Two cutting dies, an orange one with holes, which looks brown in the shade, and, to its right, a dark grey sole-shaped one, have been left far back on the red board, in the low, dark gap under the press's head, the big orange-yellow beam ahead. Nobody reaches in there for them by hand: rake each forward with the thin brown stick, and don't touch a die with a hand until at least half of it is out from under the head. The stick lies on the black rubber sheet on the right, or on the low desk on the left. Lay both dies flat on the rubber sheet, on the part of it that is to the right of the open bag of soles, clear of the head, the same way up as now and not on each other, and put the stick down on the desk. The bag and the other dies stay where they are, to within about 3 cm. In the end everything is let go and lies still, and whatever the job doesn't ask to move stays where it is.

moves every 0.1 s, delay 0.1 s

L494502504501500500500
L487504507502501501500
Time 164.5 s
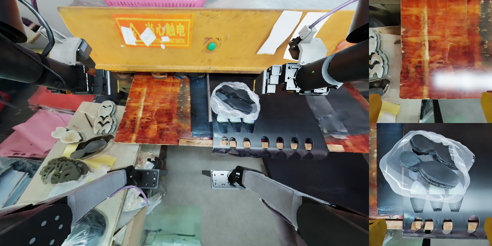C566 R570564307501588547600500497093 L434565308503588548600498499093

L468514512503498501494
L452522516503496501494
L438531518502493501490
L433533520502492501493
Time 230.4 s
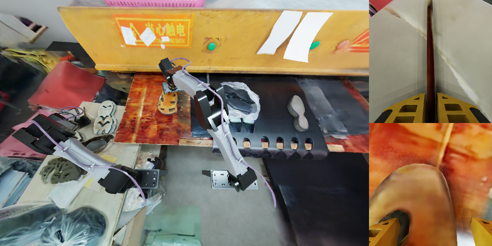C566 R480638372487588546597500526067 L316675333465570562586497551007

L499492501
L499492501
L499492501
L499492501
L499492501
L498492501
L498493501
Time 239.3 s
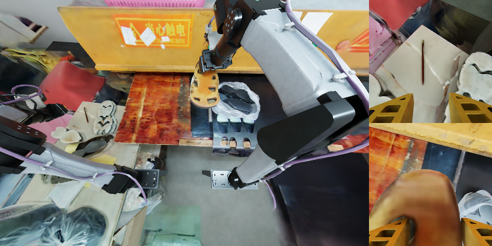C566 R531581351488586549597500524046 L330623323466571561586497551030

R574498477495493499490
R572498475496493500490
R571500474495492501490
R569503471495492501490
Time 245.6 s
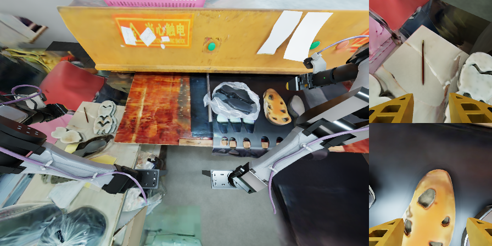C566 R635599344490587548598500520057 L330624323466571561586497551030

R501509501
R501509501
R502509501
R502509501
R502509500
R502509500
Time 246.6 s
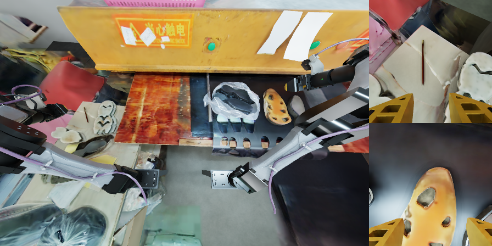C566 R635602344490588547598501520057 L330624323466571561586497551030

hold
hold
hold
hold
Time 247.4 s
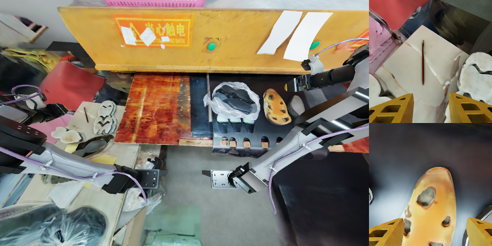C566 R635602344490588546598501520057 L330624323466571561586497551030

hold
hold
hold
hold
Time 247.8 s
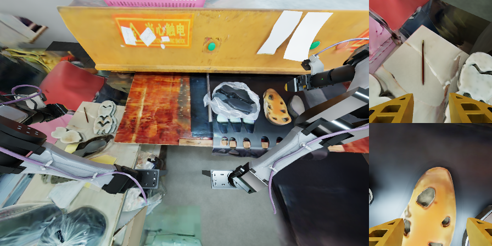C566 R635602344490588547598501520057 L330624323466571561586497551030

done
